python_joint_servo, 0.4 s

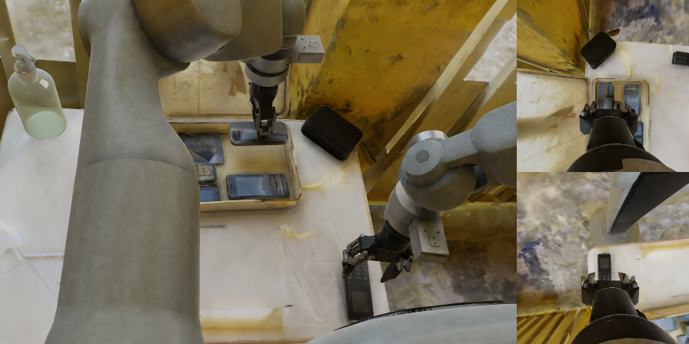R joints -136 -59 59 119 -4 6 -38, 268 -182 55, -14 3 -99, 16 99 0, 71. L joints 153 92 -69 -50 -72 29 48, 581 -31 65, 1 -12 -99, -100 -2 0, 51. Camera 5 206 861, 50 -23 -83, -13 -97 19
right.servo_j([-2.374, -1.034, 1.023, 2.081, -0.073, 0.104, -0.671])
right.gripper.move(0.071)
left.servo_j([2.675, 1.597, -1.208, -0.869, -1.250, 0.511, 0.833])
left.gripper.move(0.051)

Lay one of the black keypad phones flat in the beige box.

right.servo_j([-2.369, -1.025, 1.007, 2.096, -0.103, 0.101, -0.663])
left.servo_j([2.684, 1.586, -1.237, -0.867, -1.218, 0.524, 0.839])
left.gripper.move(0.039)
